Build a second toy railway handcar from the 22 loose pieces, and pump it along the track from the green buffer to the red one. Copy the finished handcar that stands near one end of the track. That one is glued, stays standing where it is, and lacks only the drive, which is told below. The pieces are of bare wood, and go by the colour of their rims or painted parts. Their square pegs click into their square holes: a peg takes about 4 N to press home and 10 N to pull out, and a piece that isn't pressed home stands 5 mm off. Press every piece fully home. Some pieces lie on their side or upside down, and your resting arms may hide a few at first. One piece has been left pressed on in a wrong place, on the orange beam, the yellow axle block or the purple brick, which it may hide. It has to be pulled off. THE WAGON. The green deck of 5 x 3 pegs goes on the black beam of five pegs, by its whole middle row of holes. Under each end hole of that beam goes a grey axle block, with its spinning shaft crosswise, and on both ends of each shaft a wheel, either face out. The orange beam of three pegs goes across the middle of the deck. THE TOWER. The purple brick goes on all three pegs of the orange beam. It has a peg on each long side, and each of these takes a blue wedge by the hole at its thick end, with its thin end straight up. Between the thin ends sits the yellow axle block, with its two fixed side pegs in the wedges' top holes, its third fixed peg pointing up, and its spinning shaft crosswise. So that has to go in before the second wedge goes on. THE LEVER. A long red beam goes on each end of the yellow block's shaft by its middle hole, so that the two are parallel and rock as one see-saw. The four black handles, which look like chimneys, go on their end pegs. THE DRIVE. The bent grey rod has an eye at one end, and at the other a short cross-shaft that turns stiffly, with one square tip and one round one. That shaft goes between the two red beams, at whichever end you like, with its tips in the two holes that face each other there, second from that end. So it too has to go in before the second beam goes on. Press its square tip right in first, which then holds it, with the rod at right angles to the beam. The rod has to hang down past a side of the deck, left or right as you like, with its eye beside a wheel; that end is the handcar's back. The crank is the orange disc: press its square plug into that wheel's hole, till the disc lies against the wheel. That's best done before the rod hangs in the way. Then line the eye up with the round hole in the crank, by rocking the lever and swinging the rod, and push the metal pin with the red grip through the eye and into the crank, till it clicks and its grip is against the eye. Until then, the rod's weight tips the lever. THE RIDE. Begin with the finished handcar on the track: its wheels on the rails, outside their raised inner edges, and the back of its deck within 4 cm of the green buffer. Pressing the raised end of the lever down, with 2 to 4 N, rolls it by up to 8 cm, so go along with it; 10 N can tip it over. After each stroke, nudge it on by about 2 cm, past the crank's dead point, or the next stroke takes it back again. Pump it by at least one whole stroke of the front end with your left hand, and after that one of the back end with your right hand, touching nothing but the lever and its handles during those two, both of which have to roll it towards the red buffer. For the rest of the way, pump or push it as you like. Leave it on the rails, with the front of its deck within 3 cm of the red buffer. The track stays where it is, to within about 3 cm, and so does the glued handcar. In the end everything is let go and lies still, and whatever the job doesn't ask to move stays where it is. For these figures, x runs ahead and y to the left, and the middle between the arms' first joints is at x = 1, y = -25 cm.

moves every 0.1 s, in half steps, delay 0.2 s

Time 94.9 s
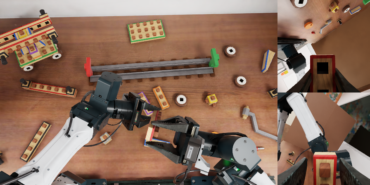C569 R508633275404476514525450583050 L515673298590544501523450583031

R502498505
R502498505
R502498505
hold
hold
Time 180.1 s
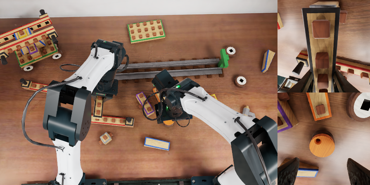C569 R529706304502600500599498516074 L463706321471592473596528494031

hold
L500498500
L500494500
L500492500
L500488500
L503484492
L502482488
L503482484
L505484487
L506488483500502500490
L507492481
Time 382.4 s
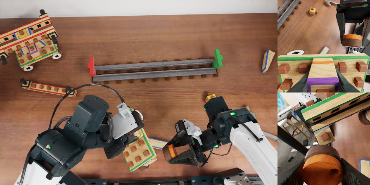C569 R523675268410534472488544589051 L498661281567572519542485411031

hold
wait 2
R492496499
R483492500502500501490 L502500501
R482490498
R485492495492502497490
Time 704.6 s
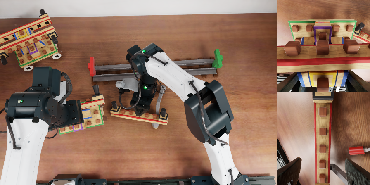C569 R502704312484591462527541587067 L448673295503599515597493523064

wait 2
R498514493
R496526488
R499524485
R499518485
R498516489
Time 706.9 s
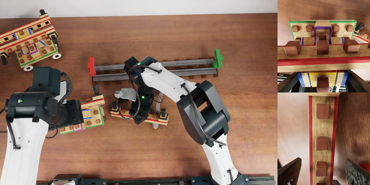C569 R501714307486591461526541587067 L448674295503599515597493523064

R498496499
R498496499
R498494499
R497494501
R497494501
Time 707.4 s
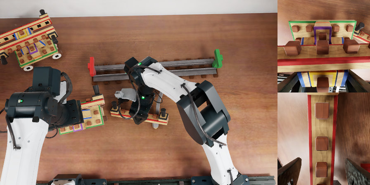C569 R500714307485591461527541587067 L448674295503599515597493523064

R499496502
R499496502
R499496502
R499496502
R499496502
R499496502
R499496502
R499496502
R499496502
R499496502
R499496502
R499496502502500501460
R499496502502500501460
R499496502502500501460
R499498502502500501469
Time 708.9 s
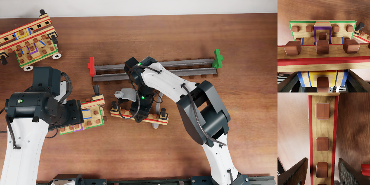C569 R500714307485591461527542587031 L448674295503599515597493523064

R500498500502500501470
R500498500500500500470
hold
hold
hold
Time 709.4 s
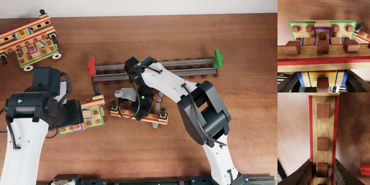C569 R500714307484591462527541587031 L448674295503599515597493523064

hold
R500470500
R500440500
R494400513506524508490
R481370531517546519490
R481366536514578526490
R487382531505600534490
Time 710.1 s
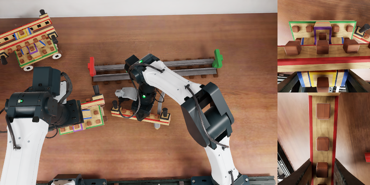C569 R500702306481591464532540586031 L448674295503599515597493523064

R504406520485612537490
R512418508468614542490
R514418496457610551490
R517414489450606559490
R521416478441594566490
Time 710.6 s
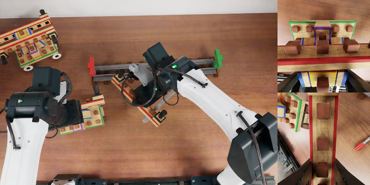C569 R499679313441580499566549557031 L448674295503599515597493523064

R521422469437582571490
R512444466435562564490
R501462466436546556490
R480490485448528535490
R463512496461516516490
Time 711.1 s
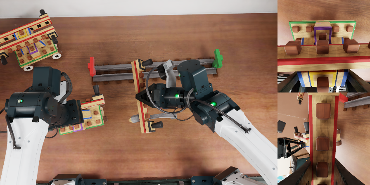C569 R501661308414547521550586512031 L448674295503599515597493523064

R469520504473508505490 L514478507505484493490
R480528508481506500490 L529456514508468484490
R493528514487506495490 L545424518516450474490
R495524513491506495490 L557404518520440467490
R495524513493504495490 L566404512513432458490
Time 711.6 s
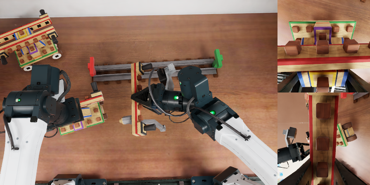C569 R498660307411542520542591496031 L449668297506598518593488535064

R494524511495504496490 L569410509508426452490
R495518509 L568446517494424451490
R498510506 L568480524478424452490
R499508504 L567526532460426456490
R499504502 L568552534452428462490
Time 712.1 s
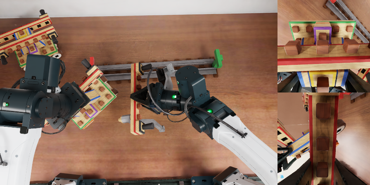C569 R497662308412544520543590493031 L460652301519594528565467569064

L574572532447432469490
L581580530448434473490
L591568513456448480490
L600556492461458484490
L593530477472472488490
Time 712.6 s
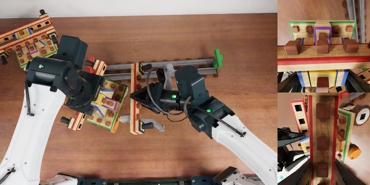C569 R497663308412544520543590493031 L473665309526596508527484595064

L577514474480482491490
L548508478487488495490
L527504488493492495490
L515502493495496496490
L513502494
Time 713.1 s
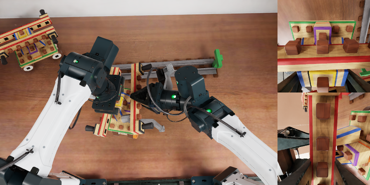C569 R497663308412544520543590493031 L485669307528596501516494599064

L511502493
L511502493
L511502493
L510502495
L506502496
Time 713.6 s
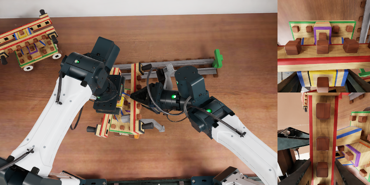C569 R497663308412544520543590493031 L486669307528596501515494599064

L503502497
hold
hold
hold
hold
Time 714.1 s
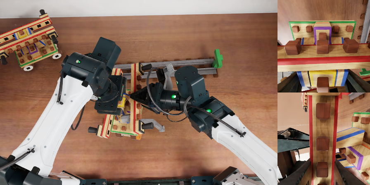C569 R497663308412544520543590493031 L487669306530596500515495599064

R496502499501498496490
R490504499505498493490
R488504498507498492490
R489498502509498493490
R492494504510500495490
R495494502508502496490
R496494501507502498490
R497496501506502500490
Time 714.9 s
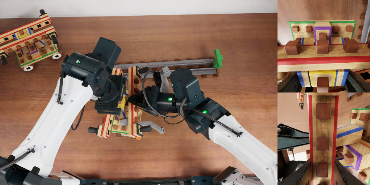C569 R495666306414547519547588495031 L487669306530596500515495599064

R501498498
R502502494
R501500496
R501494498
R503494499
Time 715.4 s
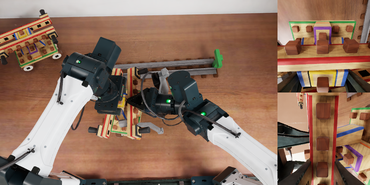C569 R494667306414547520548588496031 L487669306529596500515495599064

R503492499
R503492499
R503492499
R503492499
R503492499
R503492499
R501494498
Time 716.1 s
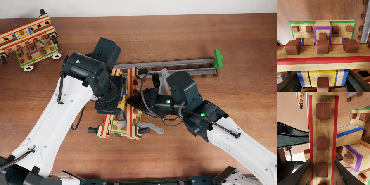C569 R495667306414547520548588497031 L487669306529596500515495599064

hold
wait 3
R501504498
R499506496
R498508493
R498506493
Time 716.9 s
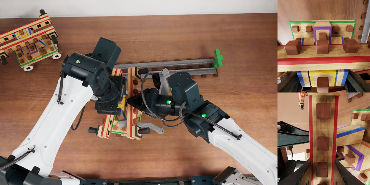C569 R495667305414547521548588497031 L487669306530596500515495599064

R498508493
R498510493
R498512493
R497514490
R497514490
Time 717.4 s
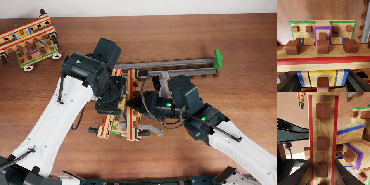C569 R495667304414546522547588498031 L487669306529596500515496599064

R497514490
R497514490
R497514490
R497512490496496499490
R497514490496496499490
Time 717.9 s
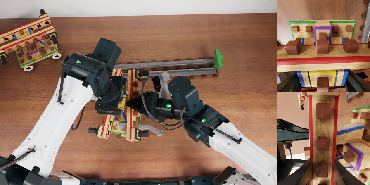C569 R494667304414546523547588498031 L487669306529596500515496599064

R497512490496496499490
R499512491494496498490
R498512493494496498490
R498510493
R498510493
R498510493
R498510493
R499510496 L501498503
R499508496 L501498503
R499508497 L503498503
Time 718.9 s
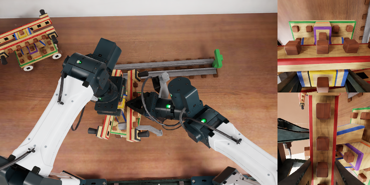C569 R494667304414546523547588498031 L487669306529596499515496599064

R499508497 L503498503
R499506497495500507490 L503496503501500496490
R498504499495500513490 L505492504
R499504497494500517490 L508492503
R499504497493500519490 L508492501502500494490
R499504497495506520490 L508492501502500494490
R499504497498510518490 L510492501500500494490
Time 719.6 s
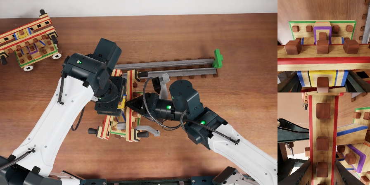C569 R494668304411539523539592499031 L486669306529596499515496599064

R499504497498516518490 L511492500501500492490
R499504497499518516490 L513490500501502492490
R499502497499520516490 L513490498501502492490
R499502497499520516490 L515490499500502489490
R493502491499514516490 L535482491497504478490
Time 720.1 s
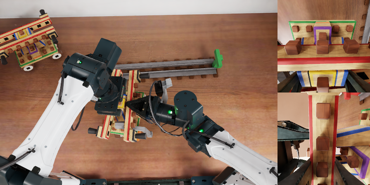C569 R493668304409525532526596499031 L487669306529596499515496599064

R488502485497508514490 L550474485493506470490
R484504484497502509490 L557472484493506466490
R481504483494494504490 L562466481490508461490
R479504480494488500490 L567462477489510458490
R478504478496484499490 L574460475489510454490
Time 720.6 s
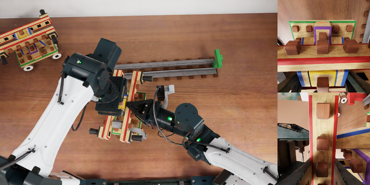C569 R493668303410517540518598498031 L487669305531595498516497599064

R476502477496482499490 L579456473488510449490
R474500476496482499490 L585454470487512447490
R476500477497482501490 L585454470486512449490
R476500477498482506490 L584454472488512449490
R478502478496478501490 L584454472488512449490
R480504478495476496490 L585454470488512449490
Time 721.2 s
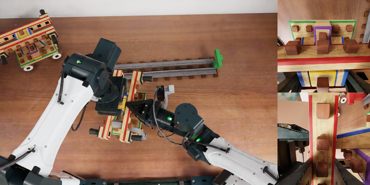C569 R493668303410517540518598498031 L487669305531595498515497599064

R479500476494480492490 L587454469489512447490
R478496473497486490490 L585454470488512449490
R478496473501490498490 L583452469488514449490
R476496472504492506490 L582452471489514452490
R475502474502486505490 L580452471491514452490
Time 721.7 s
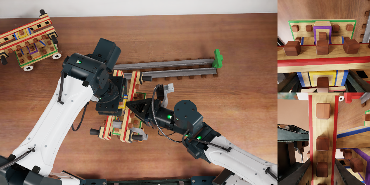C569 R493668303410522539521598494031 L488669305533594498514498599064

R477502475499482502490 L580452471489514452490
R477502475497482501490 L580452471489512452490
R477500475497482501490 L582452471489512452490
R477500475497482501490 L582452471489512452490
R477500475497482501490 L582452471489512452490
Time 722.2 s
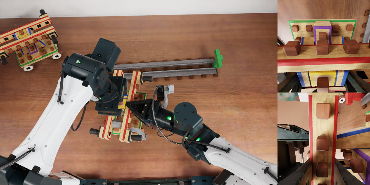C569 R493668303411520540520598496031 L488669305532595498515497599064

R477500475499482502490 L582452471489512452490
R477500475499482502490 L582452471489512452490
R477500475497482501490 L582452471489512452490
R477500475497482501490 L582452471489512452490
R477500475497482501490 L582452471489512452490
R483500483500488500490 L553468482494508468490
R490500492500494500490 L525482494499504485490
R494498500500498500490 L503490503503500499490
R500498506502502501490 L482498511507498511490
R498498506 L483498511507498511490
R498498506 L486496510506498508490
R500498506 L488496509506498506490
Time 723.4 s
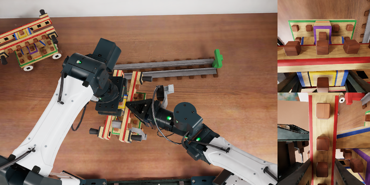C569 R493668303410520540520598496031 L488669305531595498516497599064

R500498506 L488496509506498506490
R498498506 L488496509506498506490
R501498504 L489496507504498506490
R501498504 L489494507504498506490
R501496504 L492494506505498504490
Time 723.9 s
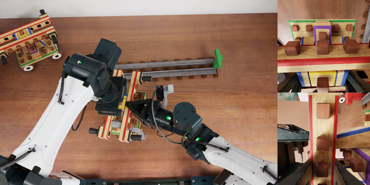C569 R493669304410519540520598496031 L487669305530595499516496599064

R501496503 L492494506
R501496503 L492494506
R501496503 L492494506
R501496503516500497490 L494494506
R501496503532496494490 L494494506
R501498503543494492490 L494496504
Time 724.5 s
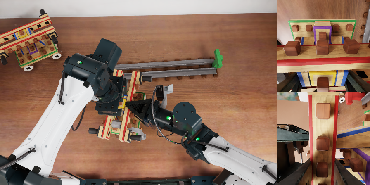C569 R492669304410519540520598497031 L487669306530595499516496599064

R503500499548494489490 L496498501
R505502498537496492490
R505504498522496493490
R504504499512498496490
R504502499507498498490
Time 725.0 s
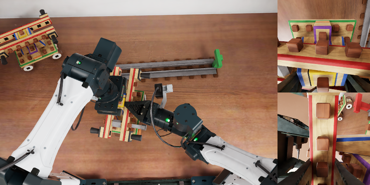C569 R492668304410513541523595520031 L487668306529596501516494599064

R504504499
R505504498
R505504498
R505504498
R505504498
